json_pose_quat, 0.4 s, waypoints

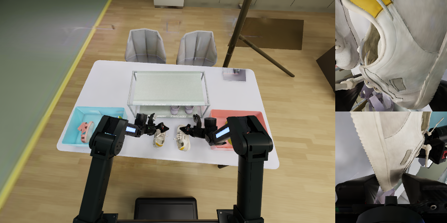R 416 -101 82, 37 75 -55, -3 60 80, 35. L 433 18 39, 17 -76 -62, 11 64 -76, 79. Camera 151 -1 859, 45 -1 -89, -2 -100 0
{"right": {"position": [0.416, -0.101, 0.082], "rotation": [0.178, 0.070, 0.877, 0.440], "gripper": 0.035}, "left": {"position": [0.433, 0.018, 0.039], "rotation": [0.098, 0.012, 0.901, -0.423], "gripper": 0.079}}

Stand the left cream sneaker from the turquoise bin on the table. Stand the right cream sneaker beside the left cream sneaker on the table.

{"right": {"position": [0.417, -0.100, 0.082], "rotation": [0.179, 0.070, 0.877, 0.440], "gripper": 0.000}, "left": {"position": [0.435, 0.031, 0.045], "rotation": [0.093, 0.014, 0.903, -0.420], "gripper": 0.084}}
